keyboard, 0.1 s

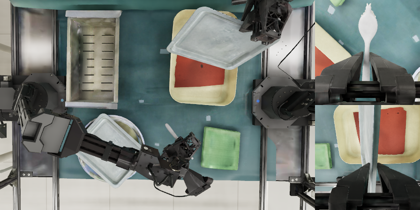R 197 512 185, -34 93 -15, 13 20 97, 11. L 69 717 -147, 19 96 20, -73 28 -63, 7. Camera 859, -1 100 -2, 100 1 0

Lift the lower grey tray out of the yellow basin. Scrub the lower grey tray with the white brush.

R> d2 f1 w1 q1 j1 x11 L> d1 f19 s14 k1 e8 j2 x7
